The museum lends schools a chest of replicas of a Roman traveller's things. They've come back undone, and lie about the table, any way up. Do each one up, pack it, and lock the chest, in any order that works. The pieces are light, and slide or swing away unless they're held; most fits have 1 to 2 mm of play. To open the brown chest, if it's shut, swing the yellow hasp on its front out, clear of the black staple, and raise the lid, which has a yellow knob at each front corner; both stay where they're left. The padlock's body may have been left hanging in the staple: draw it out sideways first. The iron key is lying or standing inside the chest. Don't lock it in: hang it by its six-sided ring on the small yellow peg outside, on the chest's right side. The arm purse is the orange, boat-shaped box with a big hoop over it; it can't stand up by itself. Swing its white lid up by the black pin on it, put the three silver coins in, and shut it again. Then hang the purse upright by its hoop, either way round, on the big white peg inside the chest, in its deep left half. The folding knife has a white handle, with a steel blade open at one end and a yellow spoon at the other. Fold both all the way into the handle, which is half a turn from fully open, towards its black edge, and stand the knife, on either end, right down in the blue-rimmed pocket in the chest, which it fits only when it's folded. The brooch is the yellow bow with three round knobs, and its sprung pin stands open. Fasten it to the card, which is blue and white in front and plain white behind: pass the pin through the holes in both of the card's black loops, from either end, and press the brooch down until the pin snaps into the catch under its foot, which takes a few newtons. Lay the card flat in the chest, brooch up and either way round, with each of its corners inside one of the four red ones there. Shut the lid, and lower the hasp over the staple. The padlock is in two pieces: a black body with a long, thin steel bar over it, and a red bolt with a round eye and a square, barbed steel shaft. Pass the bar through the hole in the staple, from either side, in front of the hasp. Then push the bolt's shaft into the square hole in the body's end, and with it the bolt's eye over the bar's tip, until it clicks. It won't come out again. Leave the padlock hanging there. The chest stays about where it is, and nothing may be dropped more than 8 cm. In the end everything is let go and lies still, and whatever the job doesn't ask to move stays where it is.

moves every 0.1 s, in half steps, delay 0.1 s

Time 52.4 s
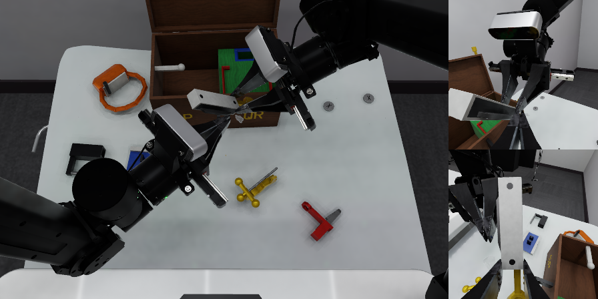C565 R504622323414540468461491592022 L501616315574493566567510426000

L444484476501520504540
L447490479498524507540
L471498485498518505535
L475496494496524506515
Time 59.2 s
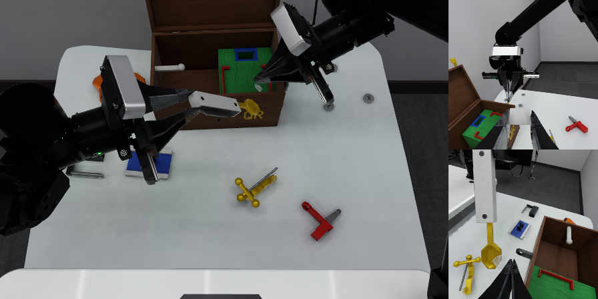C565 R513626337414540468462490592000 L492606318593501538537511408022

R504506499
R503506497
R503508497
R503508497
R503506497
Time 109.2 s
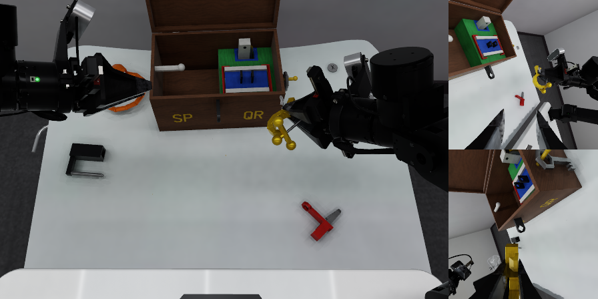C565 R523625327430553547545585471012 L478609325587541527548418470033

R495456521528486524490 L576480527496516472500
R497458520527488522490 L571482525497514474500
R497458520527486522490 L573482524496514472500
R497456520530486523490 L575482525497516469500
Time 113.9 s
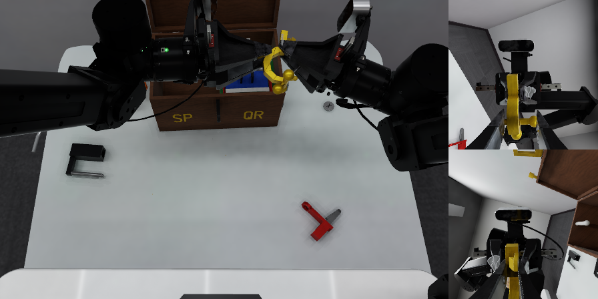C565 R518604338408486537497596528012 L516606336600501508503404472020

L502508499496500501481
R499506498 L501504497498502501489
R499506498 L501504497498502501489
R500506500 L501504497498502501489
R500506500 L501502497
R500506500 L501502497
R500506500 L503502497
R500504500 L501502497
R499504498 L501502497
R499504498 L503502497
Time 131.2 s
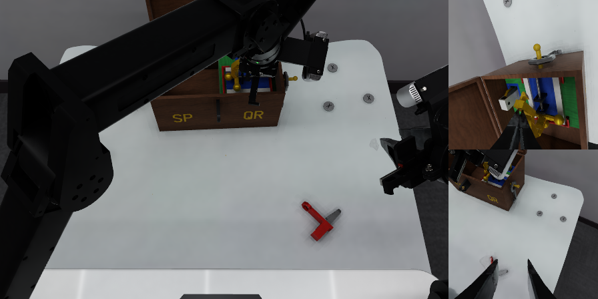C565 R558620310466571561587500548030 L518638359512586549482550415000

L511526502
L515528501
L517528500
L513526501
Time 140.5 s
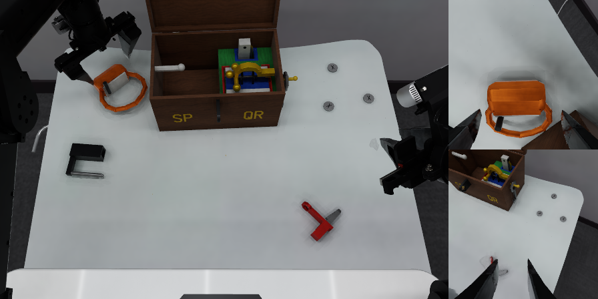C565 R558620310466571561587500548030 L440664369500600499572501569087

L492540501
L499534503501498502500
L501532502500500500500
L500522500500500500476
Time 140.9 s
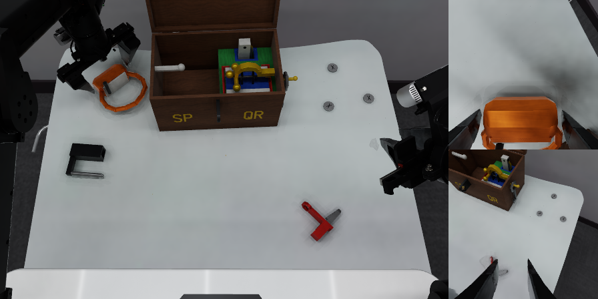C565 R558620310466571561587500548030 L439670371501600501571499570087

L500514496498500501476
L498508494498500501486
L498508494498500501492
L500508496498500501492
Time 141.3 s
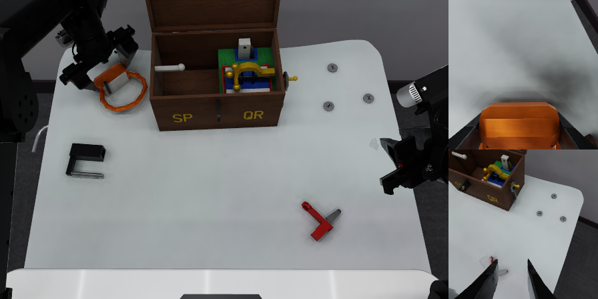C565 R558620310466571561587500548030 L439671371501600501571499570072

L499508496498500501492
L498484494
L500462494
L500444494
L499430496
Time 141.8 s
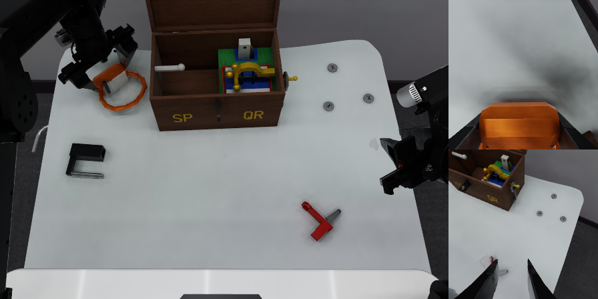C565 R558620310466571561587500548030 L439667370501600500571500570072

L499452496
L499478492
L499496492
L500496494
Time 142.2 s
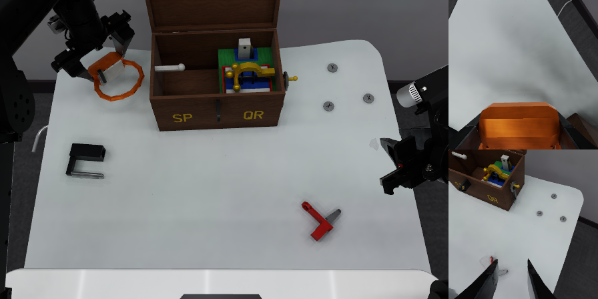C565 R558620310466571561587500548030 L439661371501600501571499570072

L498494494
L498496494
L499496496
L499494496
L499494496
L499494496
L499494496
L499494496
L499494498
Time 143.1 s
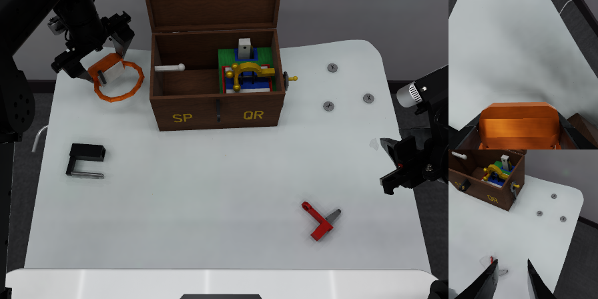C565 R558620310466571561587500548030 L439661370501600500571499570072

L499494498
L499494498
R499494492504492494500 L499468485497498499490
R498488484508484488500 L498440473494498496490
R496486478510480486500 L498422465493498492490
R496492482505486490500 L497444475493498494490
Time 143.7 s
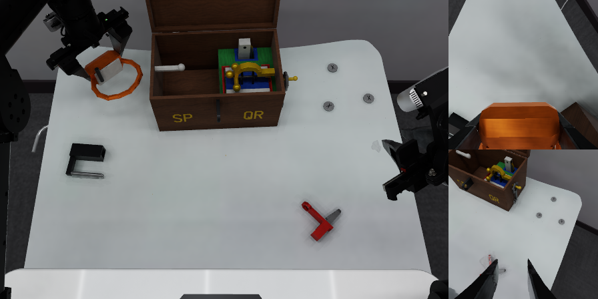C565 R557618308465570563584493554030 L440653367503600498571499571072

R491498482505486490500 L497456463492498495490
R487500481506482487500 L501458446489498493490
R483500478507480485500 L504448435488498492490
R490502485504488488500 L503460456493498494490
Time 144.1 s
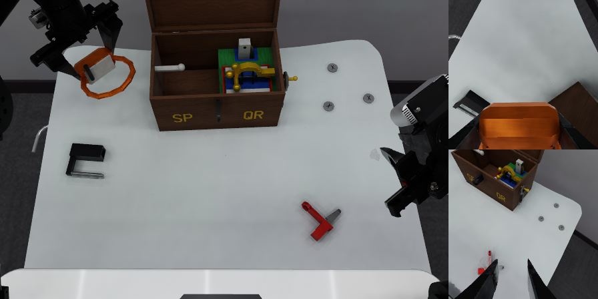C565 R555617305463569562576485563030 L439644359507600493570500572072

R488504485504488488500 L505470451493498492490
R483506483505486485500 L509472439488496492490
R478506480507482485500 L512464429488496490490
R488506485504488488500 L507472450491496493490
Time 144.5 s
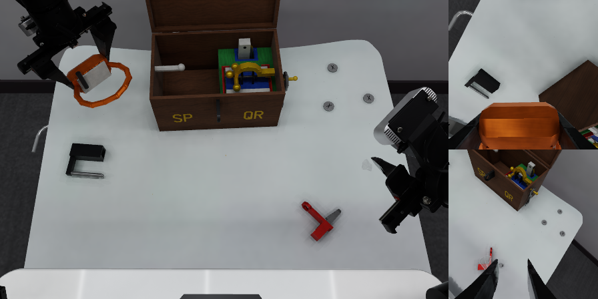C565 R551617302462569561568477569030 L441638349512599489569500573072

R486506486506488487500 L512478446489496493490
R481508484507486485500 L519480435486494492490
R476508481507484485500 L523474423484494491490
R485508488505490490500 L520480446488496492490
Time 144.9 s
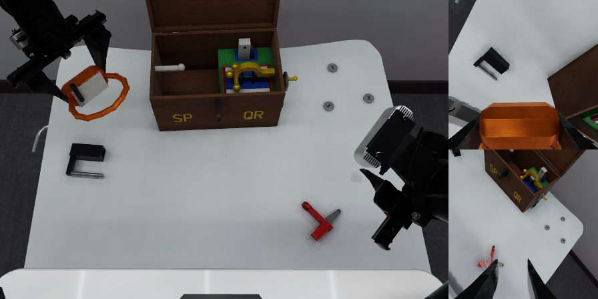C565 R547617298460569560558468575030 L443634339517597483567502574072

R485508488505492490500 L524486444486496492490
R479508484508488486500 L530488436484494491490
R475508484510486486500 L538482424479494491490
R486506490507492489500 L529486445485494493490
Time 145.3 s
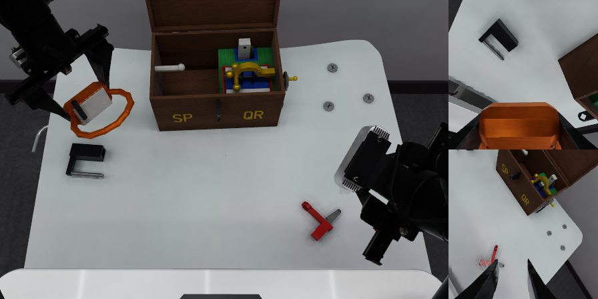C565 R542618295459570559547461579030 L448631328522595476565504576072

R484506491507492489500 L531492446483494494490
R476506487508488486500 L539494439480492492490
R471506485510484486500 L550492428475492490490
R483502494507490491500 L537492446480494492490
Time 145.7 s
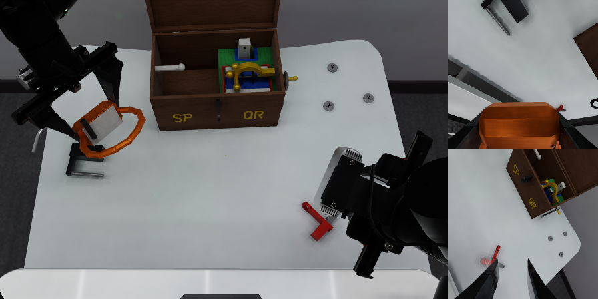C565 R538620292459571558535454581030 L454630318526591468563509577072

R483500494508492493500 L541498451479492495490
R477502489510488488500 L552504449476492494490
R469502486512484487500 L566504442473490491490
R480500492510490492500 L548502457478492493490
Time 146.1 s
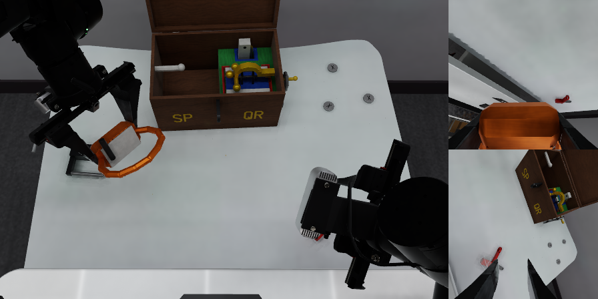C565 R533621289459571557524448582030 L463631309530586459561516578072

R481500494510490492500 L549508465480492497490
R475502490510486488500 L558516466476492498490
R470502488510482486500 L573522460471490496490
R480498492509490490500 L553516470477490496490
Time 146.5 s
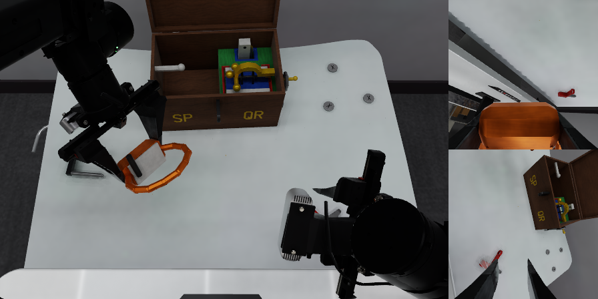C565 R528622286458572556512443582030 L473633304532581451559523577072

R480500492510490492500 L549520476478490498490
R476502492511486490500 L556530477476492498490
R471504490512482487500 L569538474474492499490
R479500495509488490500 L553524481480492499490
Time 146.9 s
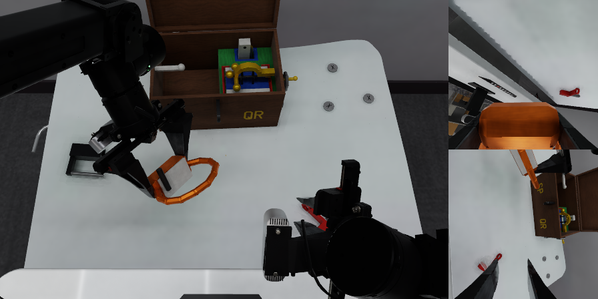C565 R524623284458572555500439579030 L483639300534575443557532576072

R479500495509488490500 L544528475482492498490
R476502494511486490500 L542538470480492499490
R476504492511484490500 L544544464481494501490
R481502494509488490500 L539534468483494500490
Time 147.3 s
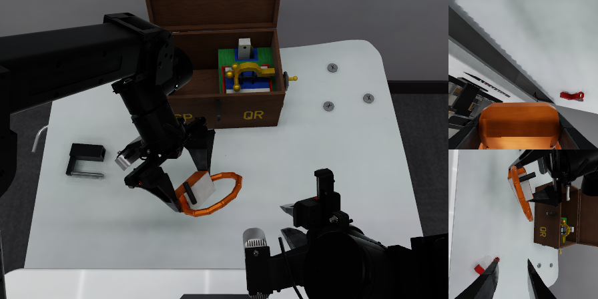C565 R520624282457572554488436576030 L490647296535571439555537575072

R475504496510486488500 L523514481487494499490
R473506497514482486500 L510502488489496500490
R473506497512482487500 L503498490491496499490
R485502499510488492500 L503496490491496499490
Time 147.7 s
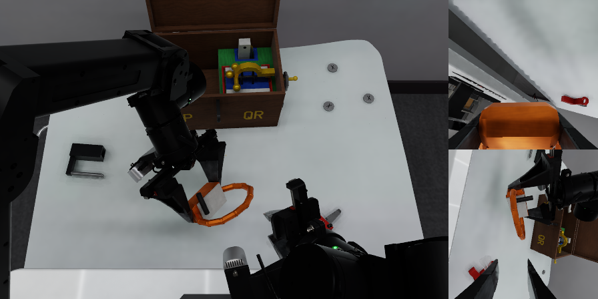C565 R515625281457573554475433570030 L492649294536570438554538575072

R489504504508490493500 L503496490491496499490
R489506506508492493500 L503496490491496499490
R489510506508490493500 L503496490491496499490
R489510506506490493500 L503496490491496499490
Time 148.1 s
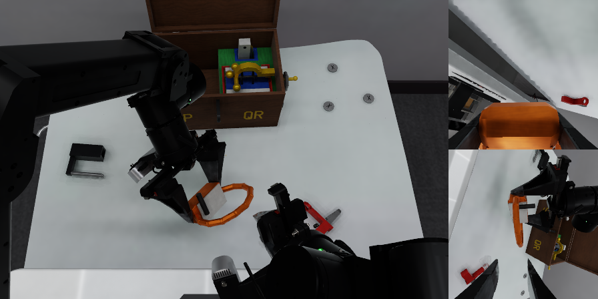C565 R513626281457572554468432566030 L492649294536570438554538575072

R489512506505490492500 L504496492491498499490
R491512503505490492500 L504496492491498499490
R496508501504494494500 L501496491494498500490
R499504503 L499496492494498500490
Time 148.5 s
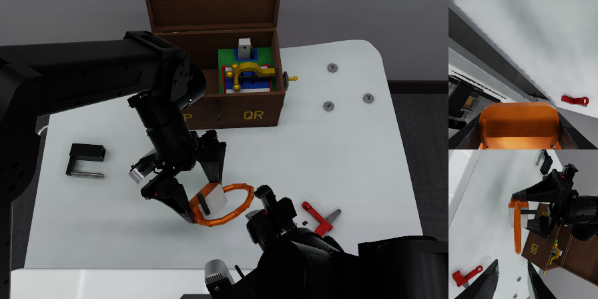C565 R511628282457572554462431562030 L493649294537569438554539575072

R503504501 L500496494494498500490
L502494493
L502494493
L502496493
L502496493
L502494493
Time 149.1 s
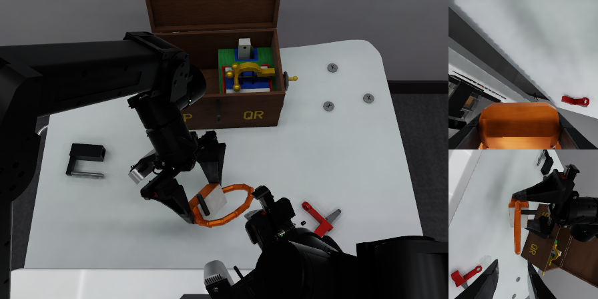C565 R511628282457573554461431561030 L493649294537569437554539575072

L502494493
L502496493
L502496493
L502494493
L502496493
R490510512499506498500 L502496493
R482520520498510494500 L502494493
R478520521499510496500 L502494495
R481514518500508500500 L502496493
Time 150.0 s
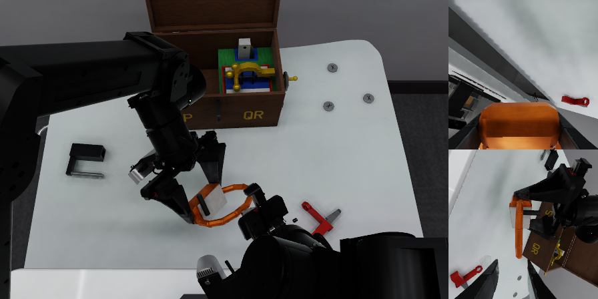C565 R509632284462575555460433563030 L493649294537569437554539575072

R487512516500506500500 L502496493
R488508513 L500496494
R491504510 L500496494
R490506508 L502496493
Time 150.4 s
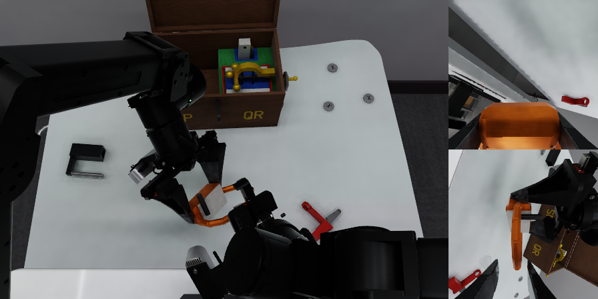C565 R507634287464575556462433564030 L493649294537569438554539575072

R490508508 L502496493
R490512508 L502496493
R492514507 L502496493
R495510504498500501470 L502496493
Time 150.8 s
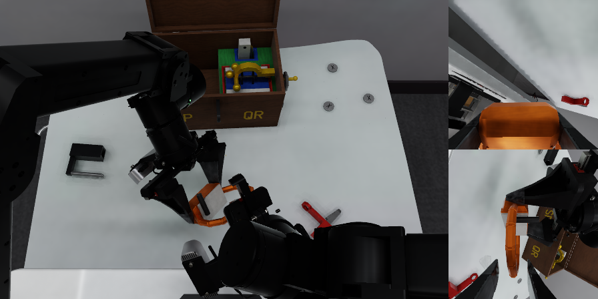C565 R506636289464574557462433564030 L493649294537569437553539575072

R496504500498500501470 L500496494
R497502499498500501484 L499498496
R499502498498500501492
R499502498498500501492
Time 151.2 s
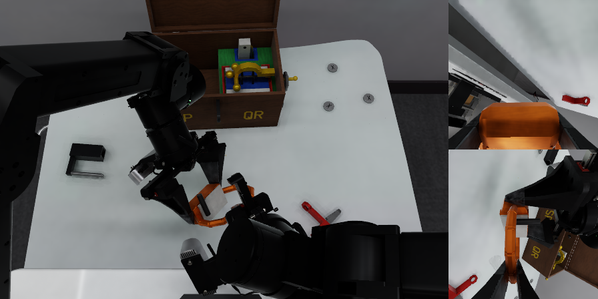C565 R506636289464574557463433564009 L493649294537568437553540574072

R499502498498500501492
hold
hold
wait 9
R500500500492514503492 L502498499500500500517
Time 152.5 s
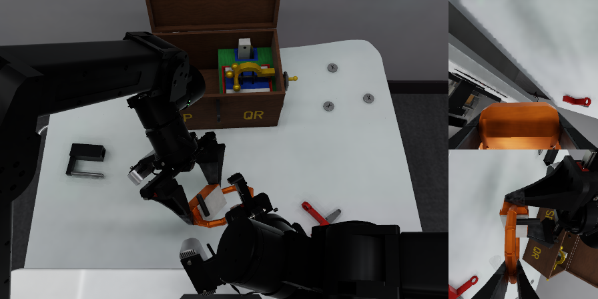C565 R505636289463574556463433564009 L493649293537568436553541574072

R501500502483528506492 L502498499500500500517
R503498508479538508492 L488482519503500501512
R499490513481542511492 L471470543508502504500
R500490513490528508492 L473480536508504504500
